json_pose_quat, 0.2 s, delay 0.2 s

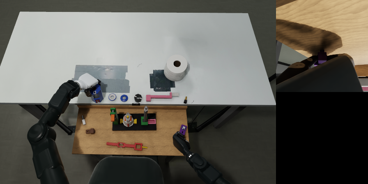R 385 -274 -56, 66 -21 -72, 30 95 0, 15, tips -18 96 192, -10 129 185, -19 101 133, -40 110 125, -61 122 120. L 587 228 103, -25 -37 -89, 85 -52 -2, 68, tips 62 73 159, 54 172 156, 50 112 118, 72 114 107, 94 120 97. Camera 77 -37 1145, 44 2 -90, 5 -100 0
{"right": {"position": [0.385, -0.274, -0.056], "rotation": [0.371, 0.144, 0.916, -0.056], "gripper": 0.015, "thumb": [-0.018, 0.096, 0.192], "index": [-0.010, 0.129, 0.185], "middle": [-0.019, 0.101, 0.133], "ring": [-0.040, 0.110, 0.125], "little": [-0.061, 0.122, 0.120]}, "left": {"position": [0.587, 0.228, 0.103], "rotation": [0.103, 0.847, 0.479, -0.205], "gripper": 0.068, "thumb": [0.062, 0.073, 0.159], "index": [0.054, 0.172, 0.156], "middle": [0.050, 0.112, 0.118], "ring": [0.072, 0.114, 0.107], "little": [0.094, 0.120, 0.097]}}

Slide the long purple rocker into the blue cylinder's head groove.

{"right": {"position": [0.384, -0.276, -0.057], "rotation": [0.368, 0.144, 0.917, -0.058], "gripper": 0.000, "thumb": [-0.018, 0.097, 0.191], "index": [-0.010, 0.128, 0.184]}, "left": {"position": [0.564, 0.228, 0.170], "rotation": [0.177, 0.847, 0.439, -0.241], "gripper": 0.048, "index": [0.054, 0.172, 0.157]}}
